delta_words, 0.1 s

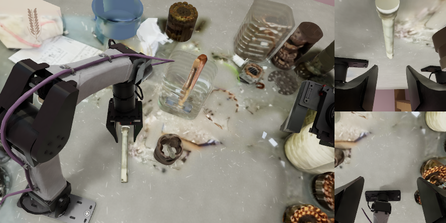R 364 398 186, 15 89 44, 95 -1 -31, 86. L -33 626 241, 5 95 -30, 100 -3 6, 46. Camera 709, 13 87 47, 99 -15 0

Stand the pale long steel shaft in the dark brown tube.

R up 4 away 1 tipaway 1 ccw 1 open 1 L left 3 down 8 near 8 tipnear 3 tipleft 2 close 1
